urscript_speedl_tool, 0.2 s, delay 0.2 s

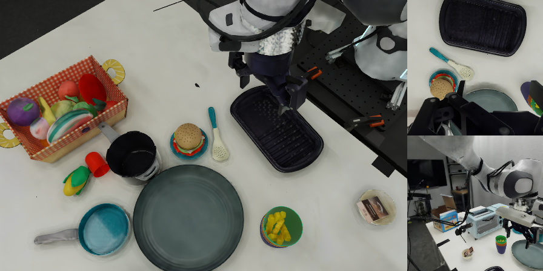R 115 507 335, 11 99 1, 71 -7 -70, 88. Camera 756, 0 89 45, 100 -1 0

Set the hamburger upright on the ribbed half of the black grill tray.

speedl(in_tool([-0.068, -0.098, 0.076, 0.04, -0.04, 0.00]), a=5)
rq_move(2)
